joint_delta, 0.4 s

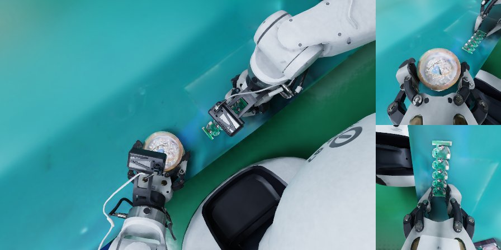R joints -33 -48 3 -107 -43 -23 60, 287 -72 12, -2 29 -96, 100 7 0, 32. L joints 108 -60 -72 -101 82 -22 4, 312 126 26, 63 -67 -39, -73 -68 0, 96. Camera 166 170 856, 18 -14 -97, -61 -79 0

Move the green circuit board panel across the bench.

R501499500502500500499524 L499499501502501500503524
